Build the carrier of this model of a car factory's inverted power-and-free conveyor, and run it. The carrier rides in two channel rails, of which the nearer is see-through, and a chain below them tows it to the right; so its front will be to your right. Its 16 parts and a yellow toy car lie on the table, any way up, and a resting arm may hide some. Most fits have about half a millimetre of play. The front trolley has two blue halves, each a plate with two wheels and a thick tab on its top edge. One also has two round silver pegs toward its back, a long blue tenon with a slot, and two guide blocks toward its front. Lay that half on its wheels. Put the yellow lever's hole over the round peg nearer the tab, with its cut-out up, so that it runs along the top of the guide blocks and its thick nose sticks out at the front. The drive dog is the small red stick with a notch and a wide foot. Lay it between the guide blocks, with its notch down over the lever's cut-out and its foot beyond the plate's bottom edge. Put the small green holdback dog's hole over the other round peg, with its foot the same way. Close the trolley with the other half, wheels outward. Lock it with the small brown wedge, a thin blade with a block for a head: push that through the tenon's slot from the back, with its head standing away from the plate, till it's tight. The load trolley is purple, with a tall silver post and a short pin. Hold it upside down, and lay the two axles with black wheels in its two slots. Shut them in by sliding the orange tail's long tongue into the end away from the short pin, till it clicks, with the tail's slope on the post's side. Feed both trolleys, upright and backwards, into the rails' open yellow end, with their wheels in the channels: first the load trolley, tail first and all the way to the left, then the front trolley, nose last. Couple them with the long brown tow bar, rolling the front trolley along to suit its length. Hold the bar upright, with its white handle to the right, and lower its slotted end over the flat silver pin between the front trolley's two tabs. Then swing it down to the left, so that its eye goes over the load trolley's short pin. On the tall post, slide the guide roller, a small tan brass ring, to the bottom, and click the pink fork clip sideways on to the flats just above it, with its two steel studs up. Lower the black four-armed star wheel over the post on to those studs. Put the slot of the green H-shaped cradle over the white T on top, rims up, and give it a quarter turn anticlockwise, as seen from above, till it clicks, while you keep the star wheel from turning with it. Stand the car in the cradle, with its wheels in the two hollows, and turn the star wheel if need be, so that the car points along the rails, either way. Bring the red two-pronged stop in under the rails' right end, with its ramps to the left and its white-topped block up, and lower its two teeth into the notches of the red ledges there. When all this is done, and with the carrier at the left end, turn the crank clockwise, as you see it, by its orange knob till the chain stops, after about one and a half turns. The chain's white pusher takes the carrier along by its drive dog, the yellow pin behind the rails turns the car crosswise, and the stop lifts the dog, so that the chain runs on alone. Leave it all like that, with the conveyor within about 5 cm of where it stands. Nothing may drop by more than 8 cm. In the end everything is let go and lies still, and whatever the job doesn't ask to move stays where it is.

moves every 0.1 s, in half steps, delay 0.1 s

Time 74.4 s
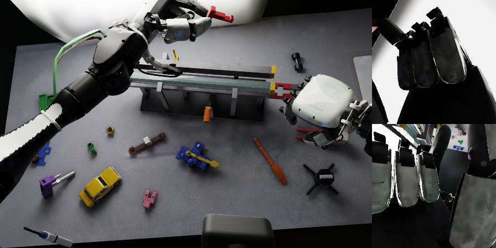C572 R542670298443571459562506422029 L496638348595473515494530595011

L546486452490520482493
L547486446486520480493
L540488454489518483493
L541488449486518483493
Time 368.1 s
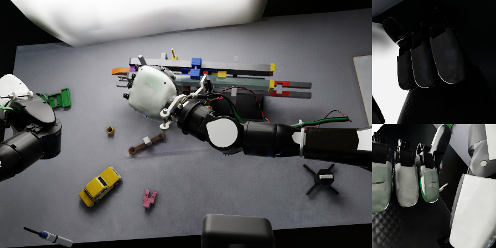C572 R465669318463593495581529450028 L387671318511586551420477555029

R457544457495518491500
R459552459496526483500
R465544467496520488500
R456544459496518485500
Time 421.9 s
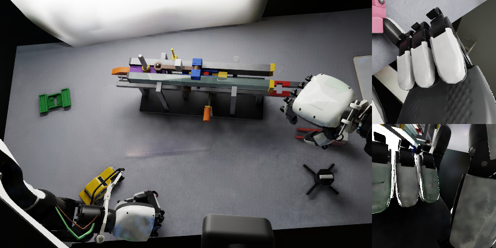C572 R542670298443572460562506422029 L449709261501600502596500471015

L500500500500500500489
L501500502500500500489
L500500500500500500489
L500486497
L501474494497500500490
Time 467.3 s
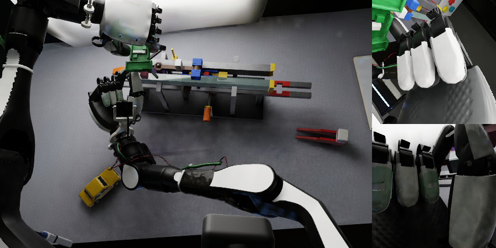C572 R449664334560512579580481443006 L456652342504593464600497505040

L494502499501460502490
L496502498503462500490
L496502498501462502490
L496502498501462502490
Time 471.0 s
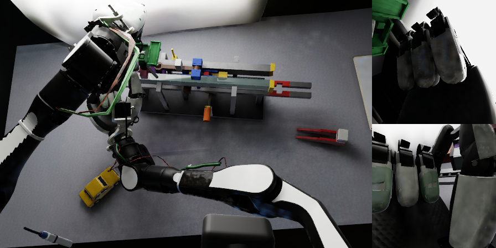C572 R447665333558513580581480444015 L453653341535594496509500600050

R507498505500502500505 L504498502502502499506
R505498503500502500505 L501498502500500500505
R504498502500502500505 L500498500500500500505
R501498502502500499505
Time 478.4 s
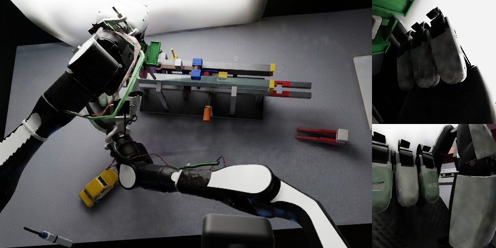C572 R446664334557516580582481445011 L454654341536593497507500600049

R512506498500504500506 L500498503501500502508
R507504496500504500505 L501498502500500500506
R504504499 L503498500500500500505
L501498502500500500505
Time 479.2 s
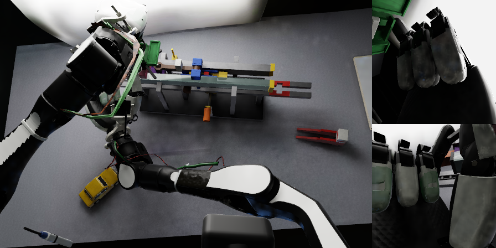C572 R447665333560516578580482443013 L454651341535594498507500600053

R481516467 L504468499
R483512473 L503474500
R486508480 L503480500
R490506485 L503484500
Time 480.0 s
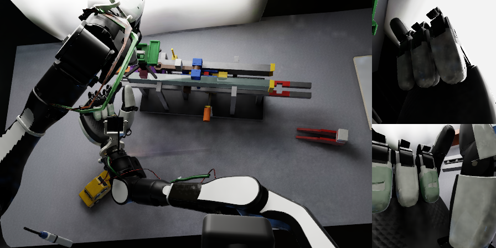C572 R443668326560516579580481443013 L454644341535594498507500600053

R495504491 L503492500
R498502494 L502496499
hold
hold
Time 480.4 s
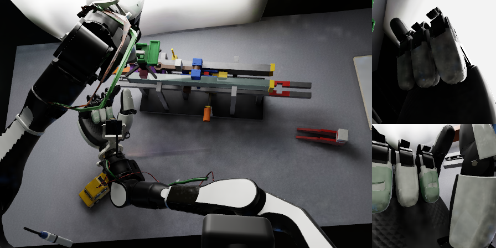C572 R442668325560516579580481443013 L454643341535594498507500600053

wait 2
R507500502492490506500
R514498504483478514500
R527496501477474519500
R544494503475476517500
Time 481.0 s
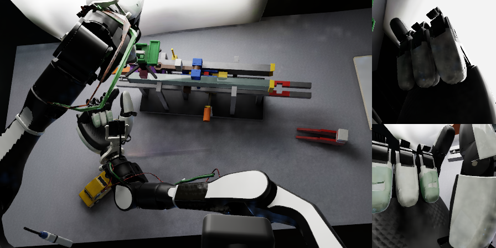C572 R442670323548528583588482455013 L454642341535594498507500600053

R552492501474478516500
R555492501471478516500
R560492498471482516500
R566490498470484514500
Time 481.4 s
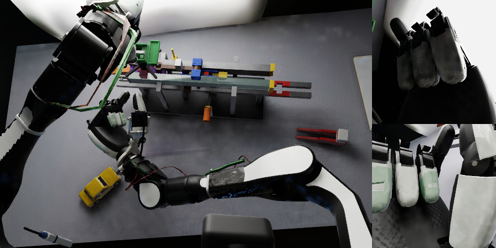C572 R451670321530552580595486473013 L454642341535594498507500600053

R569490496467486514500 L489492483500494500500
R572490493467488514500 L479484465500488500500
R569488496473492511520 L469488446500482500500
R563490498476496509520 L460498435500478500500
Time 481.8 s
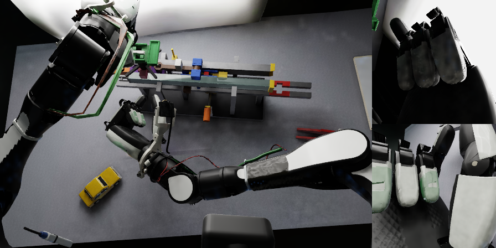C572 R461670318519569569598490483017 L451640335535594500500500600053

R557492497478496508516 L459504430500476500500
R553490495478498511510 L459512430500476500500
R553492495478500511507 L462520431498478501500
R554492497478500508506 L462524431498480501500
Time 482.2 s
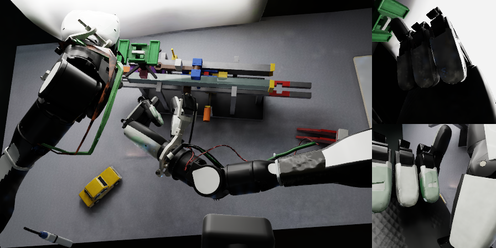C572 R470670316513581557599494486027 L444642323535593505484500599053

R538492500487500503505 L473516455498488501500
R540490498487502506505 L472522456498486501500
R543494493481504508505 L470530450500482500500
R548496489476502509500 L464540437498480501500
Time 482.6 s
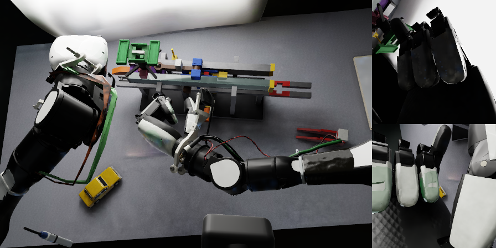C572 R477670314509589545599497486028 L439646314535593509474500596053

R536492499487502506500 L475526456500488503500
R540492501489504506500 L474530459500488503500
R546496496482506510500 L475540456500486500500
R548496489478506511500 L467548444498484501500
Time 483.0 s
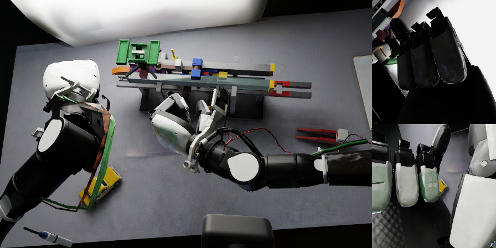C572 R483670312505594534599501485029 L435652305534593513464501593053

R562492494475510510500 L466548445498484504500
R568492491472512513500 L466552445498486504500
R552492497482510510500 L477536462498492504500
R556492499484512508500 L477530465497494505500
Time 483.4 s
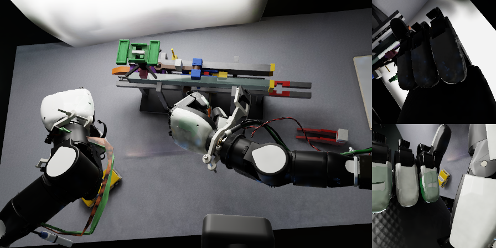C572 R494670310499599517597504478029 L429661296532594515454501589053

R562496491474514513500 L480536470501490502500
R567494487470516517500 L478546461497492503500
R575494493471520516500 L478544461495494507500
R576494495473522517500 L480544462497494505500
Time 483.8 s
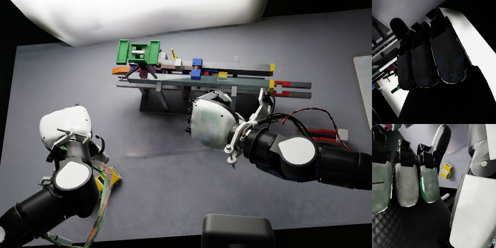C572 R504670307490599497594509467029 L426669290532593519447500585053

R573494492473522517500 L478544464497492505500
R576496495474522516500 L477550462495494507500
R579500495474524516500 L478556464495492504500
R571500496476522515500 L477562459494492505500
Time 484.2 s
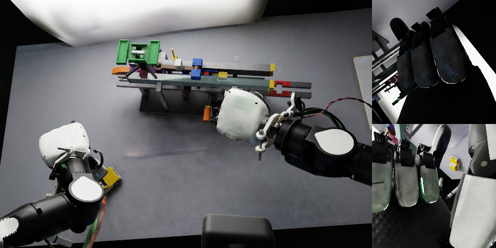C572 R515670304475595479587512453029 L423678284530593522441500581053

R566498495479522512500 L479566458495492504500
R554498497485518510500 L484558464497494503500
R547498495485514510500 L487560465496494501500
R546500493483514511500 L485566466496492501500
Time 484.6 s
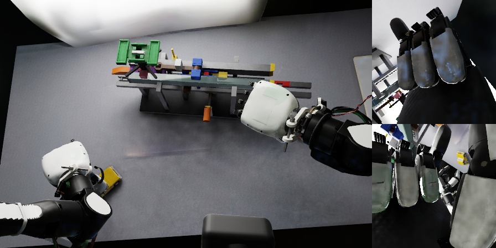C572 R524670302464588470580512442029 L419688278528593524436500577053

R547500495485516510500 L484570464496492501500
R536500499491512505500 L491550474
R537500495488514507500 L497524484
R542500492483514511500 L499506496
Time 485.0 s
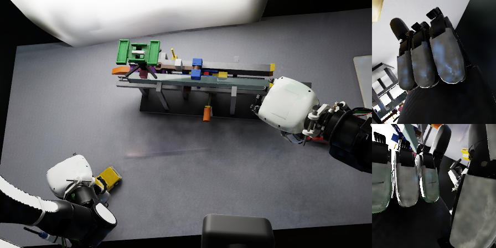C572 R530670301456583465574511434029 L417698273527594523433501574053

R545500492482514510500
R534500501493510504500
R527498501496508501500
R522500495491508505500
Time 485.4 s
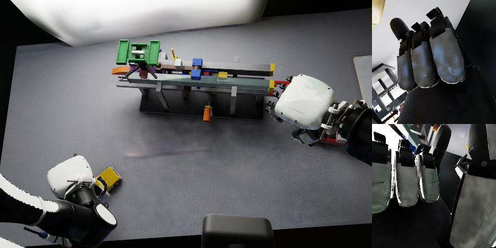C572 R536670299449577462568509427029 L417698273527594523433501574053

R523500497494508505500
R524500498493508504500
R520500496494506502500
R517498499497504503500
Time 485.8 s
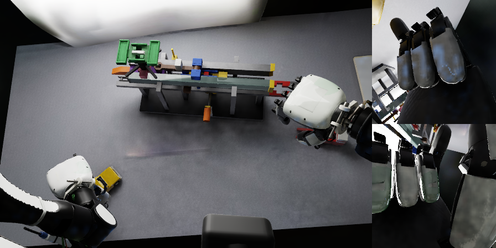C572 R539670298445573460565507424029 L417698273527594523433501574053

R516500497494506502500
R517500499494506502500
R513500500
R508500501
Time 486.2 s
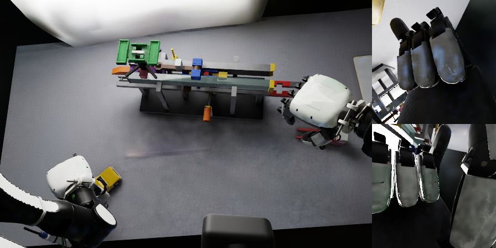C572 R542670298443571459562506422029 L417698273527594523433501574053

hold
hold
hold
L501524502
L501546502
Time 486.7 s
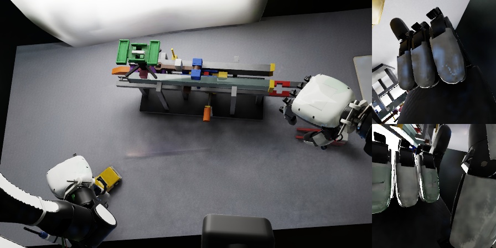C572 R542670298443571459562506422029 L416698273526594524433500574053

L502550499
L505540496
L503526497
L502520499
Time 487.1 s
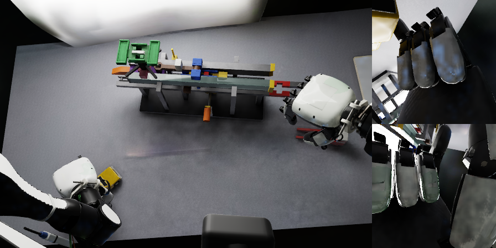C572 R542670298443571459562506422029 L417706273526594523433501574053

L502512499497500500460
L502506499497500500460
L502502499500500500460
L503500500500500500460
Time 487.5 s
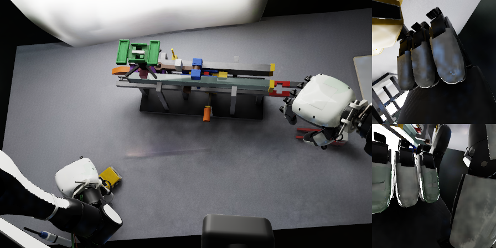C572 R542670298443571459562506422029 L416707273526594523433501574045

L503500500500500500460
L503490497
L503476497499500498490
L502454499
L498434504
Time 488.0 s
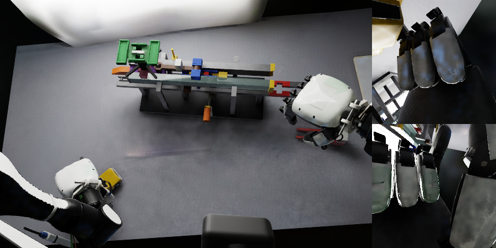C572 R542670298443571459562506422029 L418704272528594521433503574045

L495450507
L495474507
L498492504
L500496503
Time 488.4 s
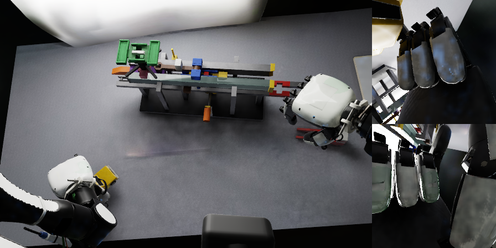C572 R542670298443571459562506422029 L417699272527594522433502574045

L498496504
L497496503
L498496501
hold
hold
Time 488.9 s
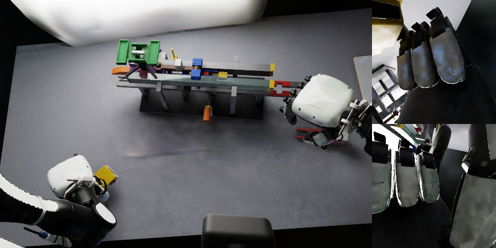C572 R542670298443571459562506422029 L417698273527594522433502574045

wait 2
L504478512500504500490
L511456522500508500490
L518426542502512499490
L523410551502514499490
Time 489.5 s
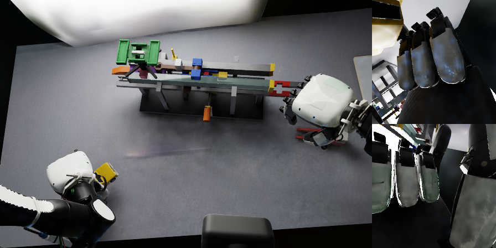C572 R542670298443571459562506422029 L420689277527595517439504579045

L523412554506514498490
L521422548507510496490
L517438540505508496490
L517446540505508493490
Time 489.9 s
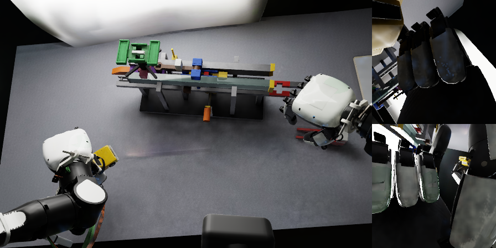C572 R542670298443571459562506422029 L423677285529594516446502584045

L515452537505508496490
L515454537505506496490
L520458538503506495490
L523458538503508495490
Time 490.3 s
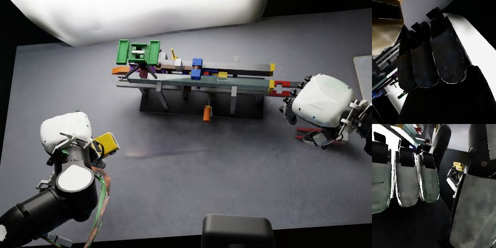C572 R542670298443571459562506422029 L426667291530595513453502588046

L526456541503510495490
L528454547502512493490
L535448559502516493490
L541440570503520495490
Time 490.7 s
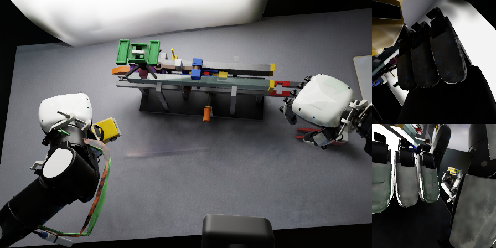C572 R542670298443571459562506422029 L429659298531595510460504592046

L550436583503524495490
L556434591503528495490
L552446586503528495490
L549460579503524495490
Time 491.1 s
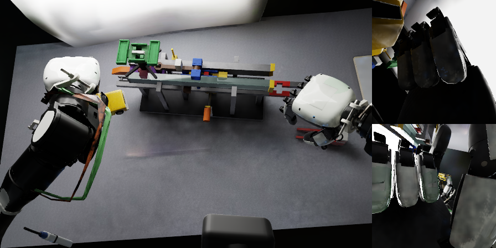C572 R542670298443571459562506422029 L437648313534594505476504597046

L544466573503522497490
L530476550503516497490
L532482552503518497490
L536488561502520499490
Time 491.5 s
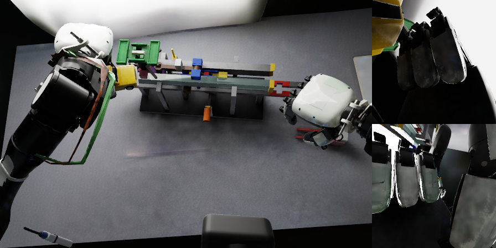C572 R542670298443571459562506422029 L443644324536593500489504599046

L541488570503522500490
L532490549503516500490
L526498538502514499490
L522504536500512500490
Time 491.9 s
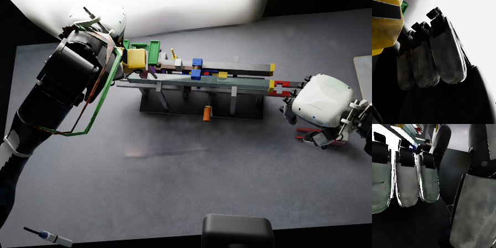C572 R542670298443571459562506422029 L448643332536593497499504600046

L522506536502512499490
L521504532503510500490
L519502526502508499490
L516500520502508499490
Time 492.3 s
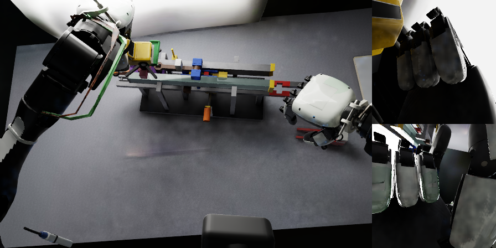C572 R542670298443571459562506422029 L450644337535593495504504600046

L515500519502508499490
L515502519503508500490
L515502519503506500490
L514500517503506500490
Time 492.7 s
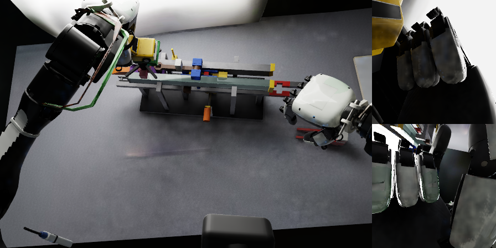C572 R542670298443571459562506422029 L452645340536593494508504600046

L512498511
L509498508
L508498504
L507498505
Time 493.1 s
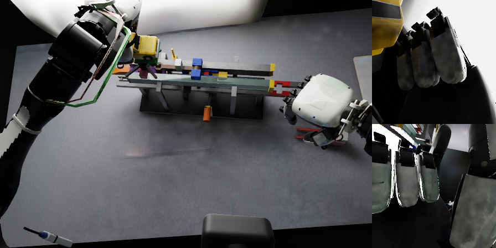C572 R542670298443571459562506422029 L452645341535593494509503600046

L508496504
L508496504
L505498503
hold
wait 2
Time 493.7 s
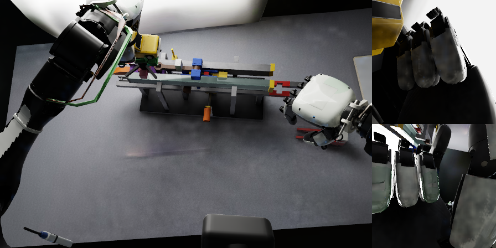C572 R542670298443571459562506422029 L453645341535593494510503599046

hold
L499504498
L499508498
L499512498
L499512498
L496512498
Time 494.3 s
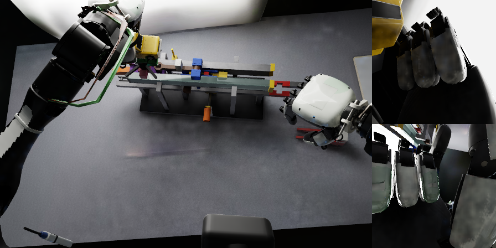C572 R542670298443571459562506422029 L453647341535593494510503599046

L496512498
L496508498
L499504498
L497504497
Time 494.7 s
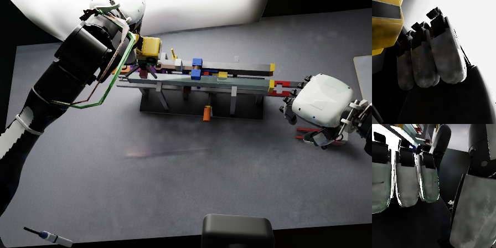C572 R542670298443571459562506422029 L453648341535593494510502599046

L497502497
L497502497
L496502498
L496502498
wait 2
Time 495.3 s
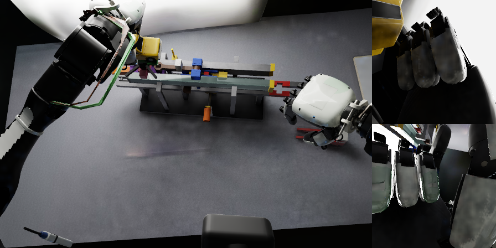C572 R542670298443571459562506422029 L453648341535593494510502599046

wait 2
L500502500500498500514
L500502500500498500512
L500500500500500500509
L500500500500500500506
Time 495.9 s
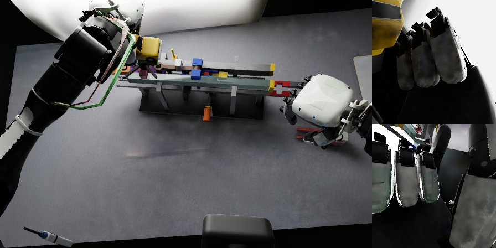C572 R542670298443571459562506422029 L453648341535593495509502600047

L501500502500500500505
L501498502500500500505
L500498500500500500505
L503486500
L503472500
L503444503
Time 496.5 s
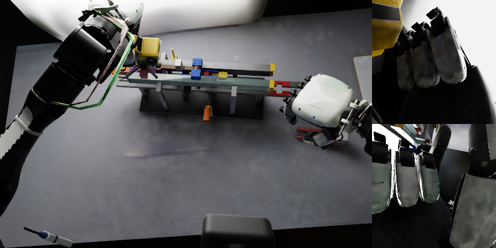C572 R542670298443571459562506422029 L452646341535594494509503600049

L504426505
L507448505
L507478502
hold
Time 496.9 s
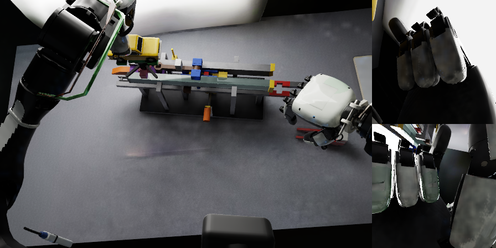C572 R542670298443571459562506422029 L453637341535593495509502600049

hold
hold
hold
R514486499503506497500
R532472498507514496500
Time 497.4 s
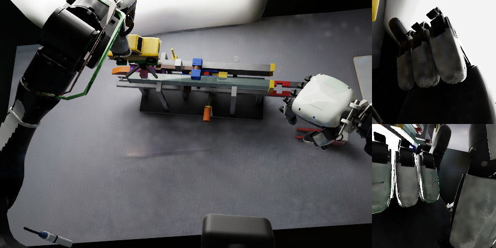C572 R543670298443572460562505422029 L453637341535593494509503600049

R556466499509524492500
R571468496507530489500
R558478499504524492500
R560486500502526490510
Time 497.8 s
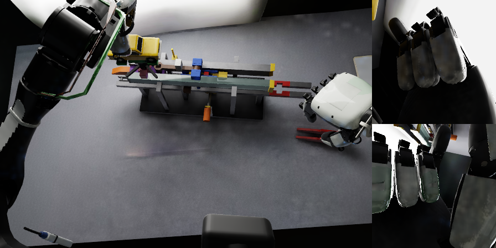C572 R555665297442577473547505412030 L453637341535593494509502600049

R564494499500532487510
R567504497497534484508
R570512497496536483506
R560524498493534485505
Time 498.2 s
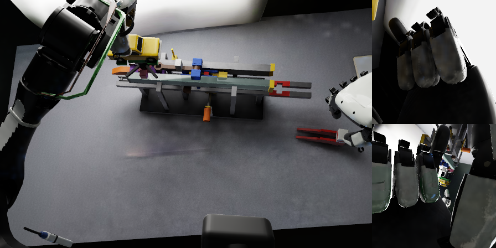C572 R565665298444581483530501404034 L453637341535593494509502600049

R550536498491534486505
R550548501493532485505
R548560502496530485500
R533546496494516487500
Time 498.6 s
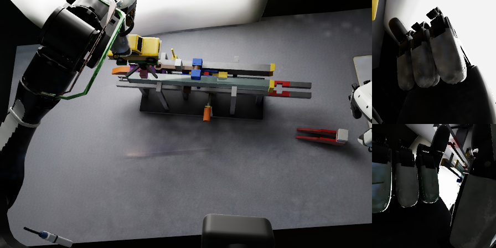C572 R576673298447585494504496400035 L453637341535593494509502600049

R531554493493514488500
R523562499497522497500
R522552498498514494500
R516558495497512497500
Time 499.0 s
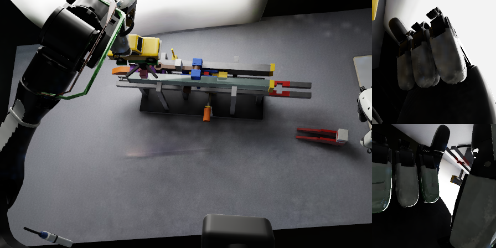C572 R580681298449586499493494400035 L453637341535593494509502600049

R514560499501514502500
R517560496502512499500
R511554494501508502500
R503546495503506503500
